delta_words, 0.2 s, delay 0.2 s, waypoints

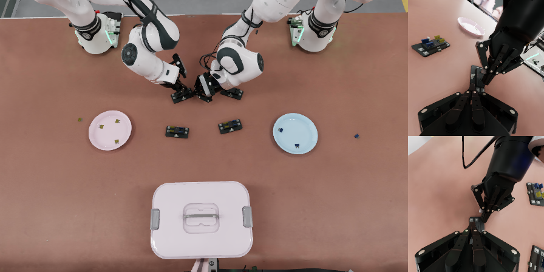R -114 994 596, 42 89 18, 39 0 -92, 3. L -75 1012 575, -76 66 1, -35 -42 84, 0. Camera 1034, -2 94 35, 100 2 0

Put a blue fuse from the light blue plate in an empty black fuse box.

R right 1 up 5 away 1 tipright 1 open 22 L down 2 tipaway 1 close 1
